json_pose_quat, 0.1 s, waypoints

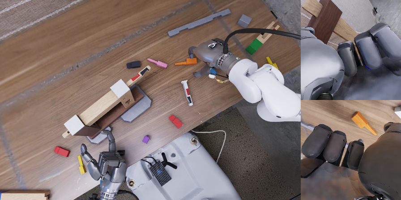R 531 -289 88, 9 14 -99, -88 47 -1, 54, tips -26 -132 239, -25 -194 239, -4 -138 138, 19 -142 130, 32 -145 124. L 483 155 149, 86 8 50, 8 -100 3, 62, tips -56 133 232, -54 203 232, -18 138 131, 4 142 127, 22 145 123. Camera 386 2 768, 18 -11 -98, -54 -84 0
{"right": {"position": [0.531, -0.289, 0.088], "rotation": [0.076, -0.511, 0.855, 0.039], "gripper": 0.054, "thumb": [-0.026, -0.132, 0.239], "index": [-0.025, -0.194, 0.239], "middle": [-0.004, -0.138, 0.138], "ring": [0.019, -0.142, 0.130], "little": [0.032, -0.145, 0.124]}, "left": {"position": [0.483, 0.155, 0.149], "rotation": [0.028, -0.497, -0.032, -0.867], "gripper": 0.062, "thumb": [-0.056, 0.133, 0.232], "index": [-0.054, 0.203, 0.232], "middle": [-0.018, 0.138, 0.131], "ring": [0.004, 0.142, 0.127], "little": [0.022, 0.145, 0.123]}}

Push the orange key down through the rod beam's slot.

{"right": {"position": [0.532, -0.289, 0.087], "rotation": [0.077, -0.511, 0.855, 0.038], "gripper": 0.053}, "left": {"rotation": [0.028, -0.497, -0.029, -0.867], "gripper": 0.064}}
